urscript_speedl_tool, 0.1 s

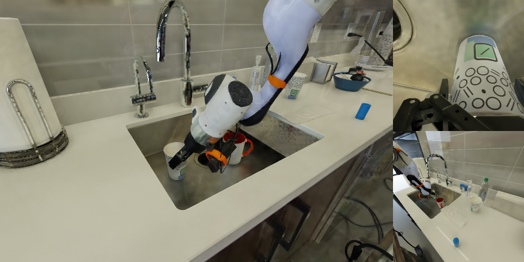R -51 436 521, -46 84 30, -54 0 -84, 78. Camera 336, 1 52 86, 100 -2 0

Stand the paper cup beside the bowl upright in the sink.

speedl(in_tool([0.000, 0.000, 0.000, -0.02, -0.01, 0.00]), a=5)
rq_move(19)
